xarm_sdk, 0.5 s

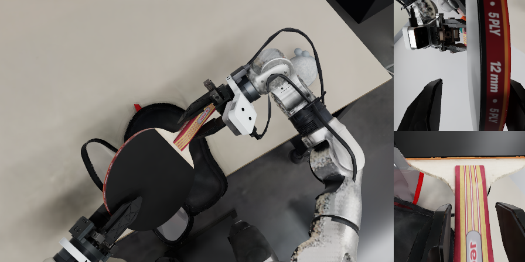R 309 -110 232, 5 92 -40, 71 25 66, 33. L 249 39 260, 33 -93 -13, 61 32 -73, 41. Camera 110 3 844, 29 -18 -94, -54 -84 0
right.set_servo_cartesian([309.5, -109.9, 231.9, 120.9, -39.6, 156.2])
right.set_gripper_position(343)
left.set_servo_cartesian([249.0, 38.6, 259.5, -100.3, 42.5, -167.3])
left.set_gripper_position(426)

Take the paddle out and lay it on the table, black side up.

right.set_servo_cartesian([310.6, -108.5, 236.1, 119.0, -39.7, 157.0])
right.set_gripper_position(0)
left.set_servo_cartesian([250.1, 42.7, 259.3, -101.1, 42.1, -166.7])
left.set_gripper_position(515)
